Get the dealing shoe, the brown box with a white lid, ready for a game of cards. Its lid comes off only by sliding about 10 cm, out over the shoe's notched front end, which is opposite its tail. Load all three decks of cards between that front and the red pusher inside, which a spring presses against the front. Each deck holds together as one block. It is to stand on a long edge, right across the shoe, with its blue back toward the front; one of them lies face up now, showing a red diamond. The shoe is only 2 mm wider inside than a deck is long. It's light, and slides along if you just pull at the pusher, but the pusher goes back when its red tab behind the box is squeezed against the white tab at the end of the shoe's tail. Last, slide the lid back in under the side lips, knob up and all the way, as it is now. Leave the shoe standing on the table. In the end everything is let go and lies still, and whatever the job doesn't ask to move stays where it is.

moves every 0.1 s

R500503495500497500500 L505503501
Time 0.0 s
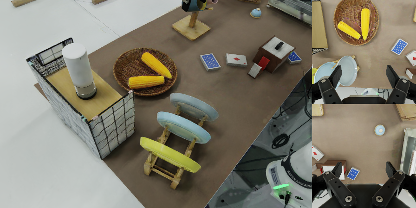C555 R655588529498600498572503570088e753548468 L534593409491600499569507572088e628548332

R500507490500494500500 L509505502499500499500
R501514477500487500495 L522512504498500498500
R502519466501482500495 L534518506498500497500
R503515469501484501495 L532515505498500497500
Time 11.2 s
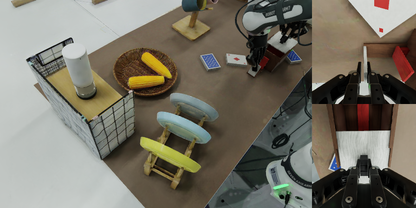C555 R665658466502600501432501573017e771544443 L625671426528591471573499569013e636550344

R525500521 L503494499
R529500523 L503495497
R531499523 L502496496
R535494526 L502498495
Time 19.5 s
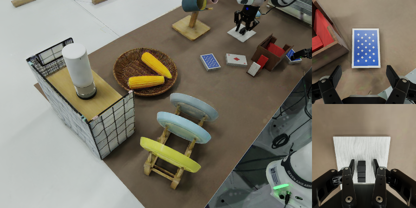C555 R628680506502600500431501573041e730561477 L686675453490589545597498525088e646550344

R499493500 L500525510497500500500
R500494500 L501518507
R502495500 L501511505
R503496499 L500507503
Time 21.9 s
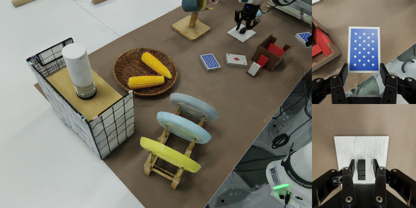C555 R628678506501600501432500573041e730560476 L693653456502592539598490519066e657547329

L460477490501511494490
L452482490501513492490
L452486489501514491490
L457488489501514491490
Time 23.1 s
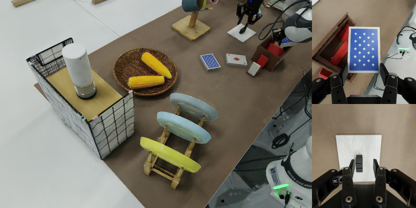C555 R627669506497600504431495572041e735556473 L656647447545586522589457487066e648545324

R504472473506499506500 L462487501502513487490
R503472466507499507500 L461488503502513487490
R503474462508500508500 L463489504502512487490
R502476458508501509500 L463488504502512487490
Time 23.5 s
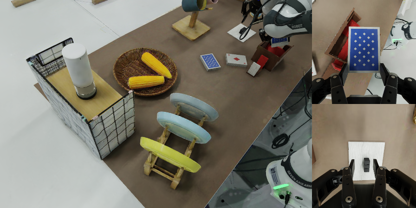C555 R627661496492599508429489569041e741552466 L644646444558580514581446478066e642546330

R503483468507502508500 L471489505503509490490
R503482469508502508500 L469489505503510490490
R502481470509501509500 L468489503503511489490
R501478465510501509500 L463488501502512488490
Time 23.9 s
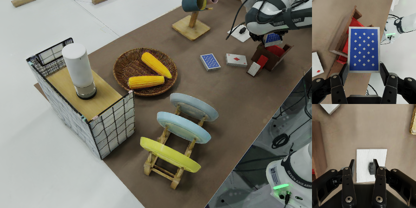C555 R628655486486598513429481568041e747549460 L636644443567574507572437472066e637548338

R501483471508501508500 L467490503503510491490
R501481469508501508500 L464491503502510491490
R500479468508501509500 L464491502502511491490
R499477464509501510500 L460489500502513489490
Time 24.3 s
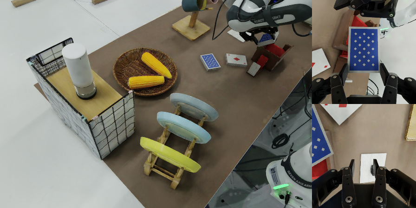C555 R628648476480596518430473566041e753546455 L627643442575567499563429467066e630552346

R500482471507501509500 L466490502503510491490
R500481469507500509500 L468491502503509492490
R500480468508500510500 L471491502503509493490
R499477464509500511500 L471490501503510492490
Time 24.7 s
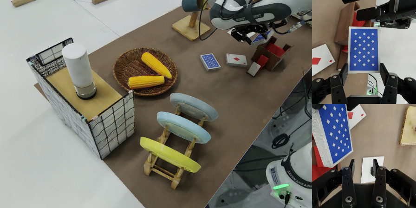C555 R628642466474594524431465563041e758545450 L619643441579560491554424464066e623557353

R499482470507501509500 L475490502503508494490
R499481468507501509505 L481492503504505496490
R498479466507500510505 L488492505505503498490
R497477460507500511505 L493491506505502499490
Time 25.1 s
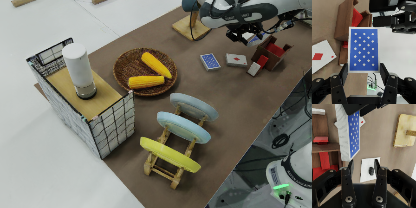C555 R629637459469590530432457560045e763545446 L615643439581557486549421463066e619561357

R497481462505500510500 L496491508506501499490
R495480459504500510500 L497491511506499499490
R493480457503499509500 L499493512505499500490
R493482460503499509500 L501495511504498499490
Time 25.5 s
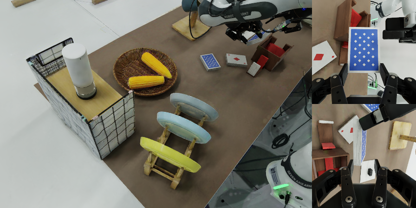C555 R629631449463587533434450557045e767545443 L614641440581557486548422460066e619561357

R494484472504500508500 L500497507503498500490
R494487481504501507500 L498499503
R495489486503501505500 L497500500
R493495490504501506500 L498500498
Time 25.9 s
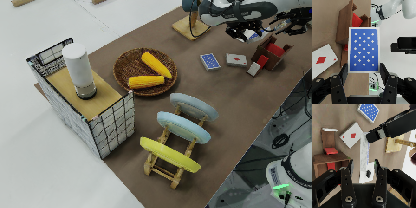C555 R629628443459584535436446554045e769545442 L614641442581557488548423459066e618561357

R491499494505501507500 L500500498
R489503496505500508500 L501500498
R488507496505500508500 L502500498
R487509496504499508500 L502500498
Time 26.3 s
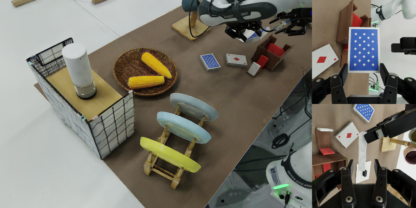C555 R628628444455580541439440551045e769545441 L614640442581557489548423459066e618561357

R488509495502499507500 L502500498
R489507494500499506500 L502500498
R490506494499499505500 L501500498
R491504494499499504500
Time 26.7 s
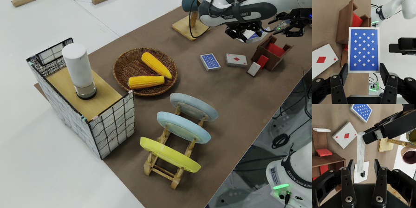C555 R627628444453578542440437549045e768545441 L614641442581557489548423459066e618561357

R491505493499499504500
R492505493499499504500 L501498499
R493505494499500503500
R495504496
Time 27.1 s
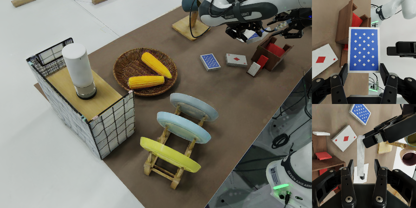C555 R626629442451576542441436549045e768545441 L614640442581557489549423459066e618561357

R497502498
R498499499
R499498500
R499497500
R499497500
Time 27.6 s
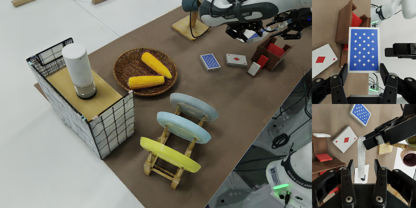C555 R625630442450576541442436550045e767545441 L614640442581557489549423459066e619560356

R499498500
hold
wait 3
R500504503
R499509506
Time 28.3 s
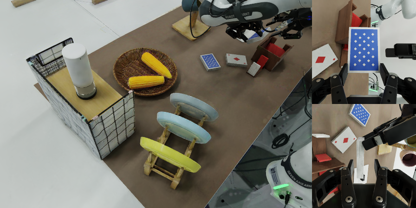C555 R625630442450576541442435549045e766545442 L614640442581557489549423459066e619560356

R497517511500502499500
R495525514499503499500
R495526513499503500500
R495524510
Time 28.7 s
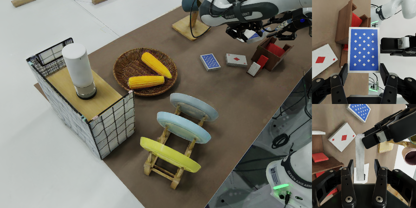C555 R624635447452576544443435551045e763545443 L614640442581557489549423459066e619560356

R496516504
R498509500
R499504498
R500501497
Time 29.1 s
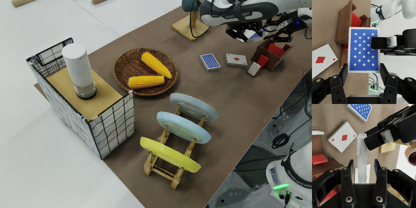C555 R623638448452576543443435551045e760545445 L614640442581557489549423459066e619560356

R500501497499500500460
R500501499499500500460
R500501500499500500460
R500501500499500500471
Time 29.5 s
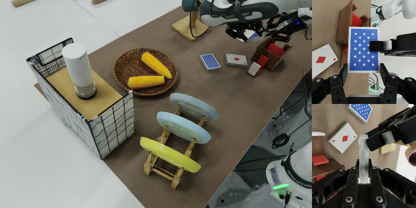C555 R623638447452576543444436551018e760545445 L614640442581557489549423459066e619560356

R500500500499500500483
R500500500500500500483
R500500500500500500483 L500501500500501499522
L500501500500501499522
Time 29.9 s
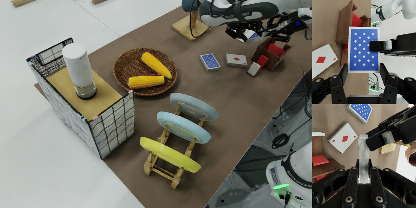C555 R623638447452576543444436552018e760545445 L614640442581557489549423459070e619560356

L500501500500501499522
L500501500500501500515
L494496500499500500500
L488492501499499501500
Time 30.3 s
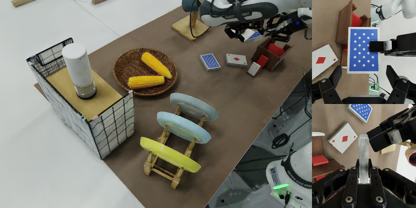C555 R623638447452577543444436552018e760545445 L614640442581557489549423458088e619561357

L479486502496495504500
L473481501493492507500
R504499501498504500490 L483487498488488510500
R508499502496508501490 L496495493485485512500
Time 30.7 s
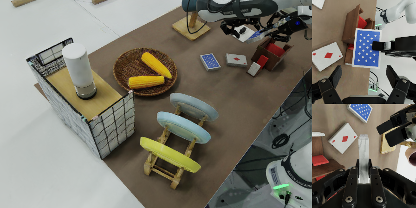C555 R623638447452577543444436553018e760545445 L608637444579561493556424466088e618560356

R515498505493514502490 L503499492487488510500
R521496508491519502490 L505501492492492508500
R527494511490522502490 L508505490491490510500
R531492514491524502490 L510510488488486514500
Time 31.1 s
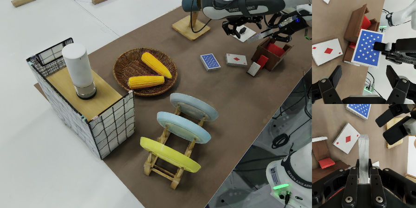C555 R626639448457581541456442568018e762545444 L610637444575566494563426477088e621558354

R533491515491525503490 L514512486485483517500
R534492515491525503490 L518512484484481518500
R535492515490525503490 L519511483484481518500
R535493515490525502490 L519511482485480518500
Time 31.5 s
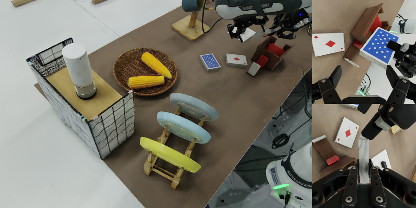C555 R632638450464584540475450583018e766545442 L614641443566575495575434499088e628554349

R535492515490525502490 L518511481485480518500
R534490514490525503490 L518513481485480519500
R534491512490524503490 L518513482485480519500
R534492511490524503490 L518513483485480519500
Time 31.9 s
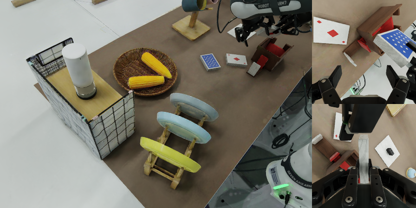C555 R639637453471588537498461592018e771545440 L619644440554584494583448522088e633550343

R535493511490524502490 L518512484485480518500
R536493510490524502490 L516512485486480518500
R536493510489524502490 L515512485486480519500
R536494509489524502490 L514512486486480519500
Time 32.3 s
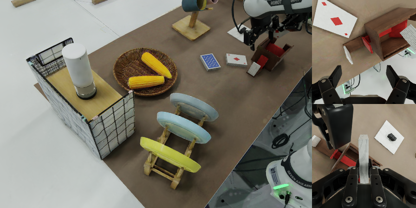C555 R645636456476591533521472594018e776545438 L625648438542590489584466543088e637549339

R536494509489524502490 L515511486487480519500
R536494508488524502490 L514511487487480519500
R536494507488524502490 L511517489488482518500
R535494506488523502490 L507522490490484516500
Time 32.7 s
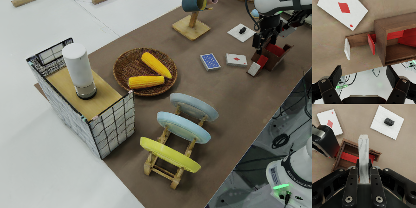C555 R652635459480594527543484589018e781546436 L630652435531593482578486561088e640548338

R529495503492517501490 L503520493493488512500
R528496502492516500490 L499521495495491510500
R526497501492515500490 L496520498497493508500
R525497501492514500490 L495520499498494507500
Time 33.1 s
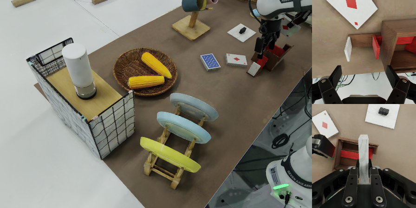C555 R657634461482596523557492582018e785547435 L631657434526594478574495567088e640548340

R522497501494511500490 L496517499498495506500
R520500500494510500490 L496511499499497506500
R517504498495509500490 L497506500500498505500
R516506498494509500490 L497503500500498505500
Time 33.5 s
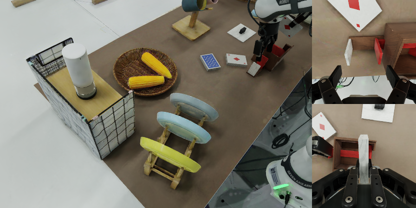C555 R659635462482596520564496576018e787547434 L631660434525594477573497569088e640549341

R514508498494509500490 L497502500501498504500
R512508499494509500490 L497502500501498504500
R510505499496507500490 L498502499501499503500
R508502500497504500490 L499501498
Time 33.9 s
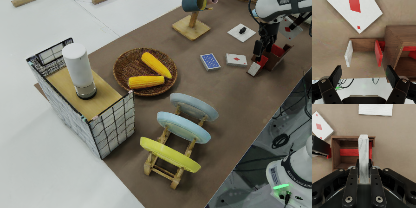C555 R661637461484597517570499572018e787547434 L631661434523595478572499570088e640549341

R507500500498502500490 L499499498
R506499500 L499498498
R506499499 L499497498
R506499499 L499498498
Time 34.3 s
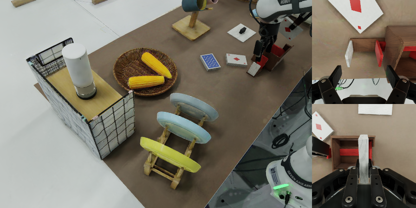C555 R661637461484597517570499571018e788547434 L631661434522595478572500570088e640549341

R506499500
R506499499
R505499499
R503499498
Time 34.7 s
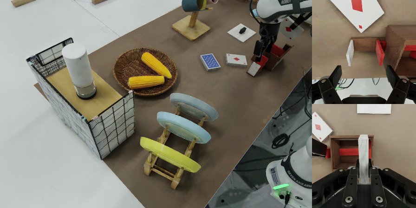C555 R662637462483597516571500570018e789548434 L630661433522595478572500570088e641549340

R502500498
R501500498
hold
hold
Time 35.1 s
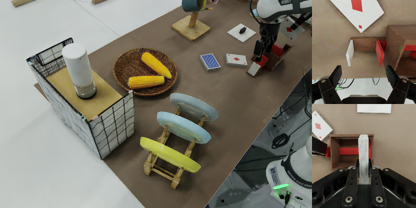C555 R663637461484597516571500570018e789548434 L631661433522595478572500570088e641549340

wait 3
L500503501
L501505502
L502508503
L503511503
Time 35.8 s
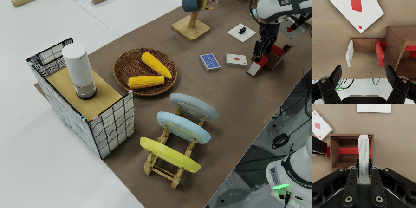C555 R663637461484597516571500571018e789548434 L631661434522595479572499570088e640549340

L503511504
L504511504
L503510504
L503510503
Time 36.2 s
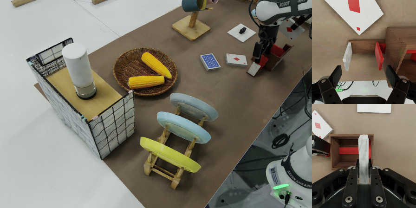C555 R663637461484597516571500571018e789548434 L631664434521595479572500570088e640549342

L502512502
L501514501
L501515501
L500515500
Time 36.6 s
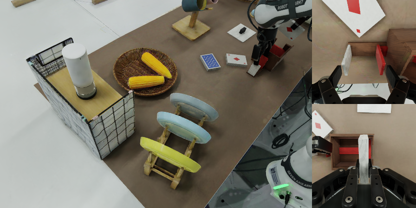C555 R663637461484597516571500571018e789548434 L631667434521595479571500570088e640550343

R499503500 L500511501
R499505500 L501508501
R499507501 L497503498
R499509501 L493500494
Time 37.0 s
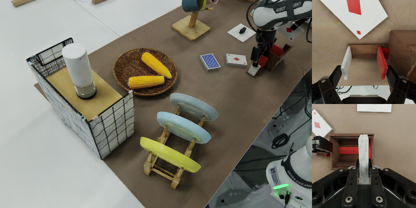C555 R663638461485598516571500571018e788547434 L631669434521595478571500570088e640550344

R499511501 L490499492500500499483
R499513501 L488498490500501499483
R498514501 L488497489500501499468
R498514501501500503490 L490498488500501499483
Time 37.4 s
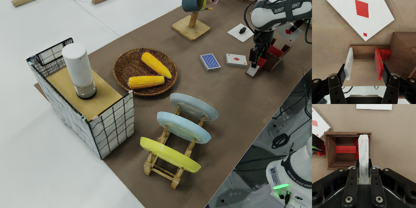C555 R663640461486598515571499571018e787547435 L627669432521595479570500571063e639550343

R497512501501500503490 L492498489500501499485
R498511501501500503490 L496500489499502499483
R498509500501500503490 L495500489499502499483
R498508500501500504490 L494500488499502499484
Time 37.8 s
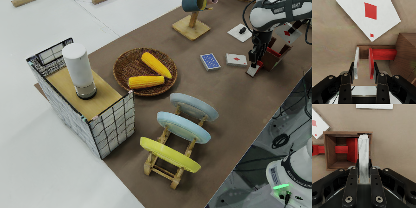C555 R663642461486598514571500571018e786547435 L625668430521595479570500571039e639549341

R498507500501500504490 L498502490499502498483
R498506500501500503490 L500502492499502498483
R498505500501500503490 L500502492499502498462
R498504500501500503490 L503503494499502498478
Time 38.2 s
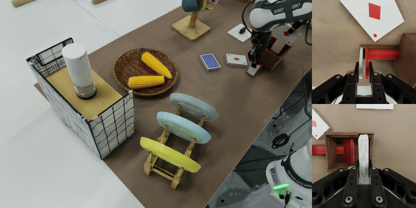C555 R663643462485598514571501571018e786547435 L624668429521595479570500571018e639549340

R499504499 L503503495499502498480
R500503499 L504503496499502498486
L504503496499501498486
L504503496499501499486
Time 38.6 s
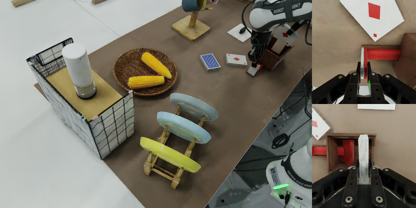C555 R662644461483598515570501571018e786547435 L624668429521595479571500570014e639549340

R501498501 L504503496
R501498501 L504503496
R501498501 L504503496
R501498501 L504503496
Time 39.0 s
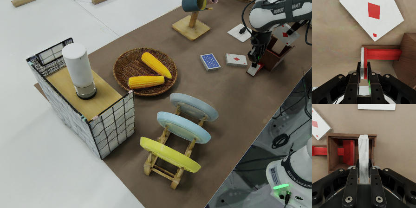C555 R662644461483597515570501571018e787547435 L624668429521595479572500570014e639549340

R501499501 L504503496
L504503496
L504503496
L504503496
L504503496
R501503499501502500490 L504503496
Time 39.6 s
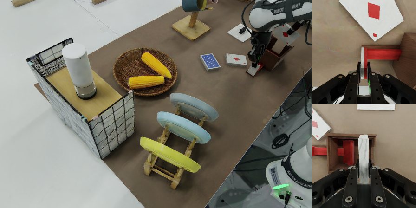C555 R662644461483597515571501571018e787547434 L624668429521595479572500570014e639549340

R502506498501504500490 L504503496
R501509498501503500490 L504503496
R500511499 L504503496
R499511501 L504503496
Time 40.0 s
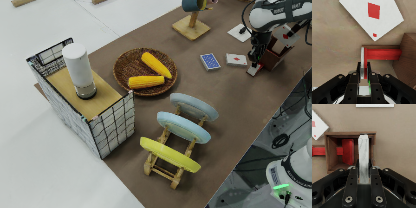C555 R663646460484597516573501569018e787547434 L624668429521595479572500570014e639549340

R499512501 L504503496
R499510500 L504503496
R500509497 L504503496
R500506496500501500490 L504503496
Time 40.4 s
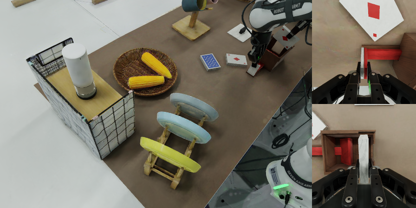C555 R664649460484597516573501568018e787547434 L624668429521595479572500570014e639549340

R500504495499502499490 L504503496
R499503497497502498490 L504503496
R498504498495501496490 L504503496
R498505499494501494490 L504503496
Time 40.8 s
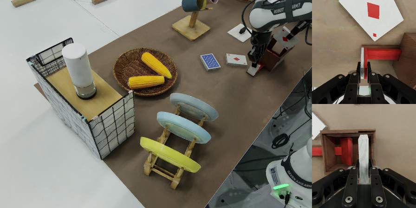C555 R664649460484597516574502567018e786547434 L624668429521595479572500569014e639549340

R497506500492500492490 L503503496
R496505500493499492490 L503503496
R496505499494498493490 L503503496
R497504498495497495490 L503503496
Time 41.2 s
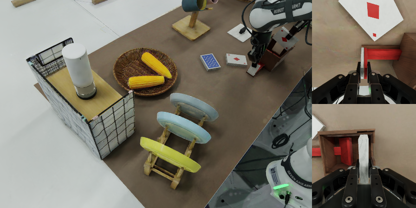C555 R664650460487598512576502565018e784546435 L624668429521595479572500569014e639549340

R497503498496497496490 L503503496
R498501498497497496490 L503503496
R498501498497497496490 L503503496
R498501498498497497490 L503503496
